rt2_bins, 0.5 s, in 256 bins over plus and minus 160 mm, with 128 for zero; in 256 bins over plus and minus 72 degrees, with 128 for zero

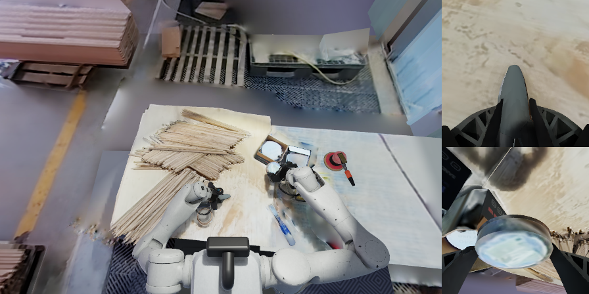R 450 -252 163, 48 30 -83, -54 84 0, 76. L 335 15 24, 10 -51 -85, -98 -21 1, 31. Camera 55 13 1297, 42 1 -91, 1 -100 -1

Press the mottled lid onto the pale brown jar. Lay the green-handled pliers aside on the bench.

0 100 133 128 128 128 134 146 158 81 133 128 128 129 255
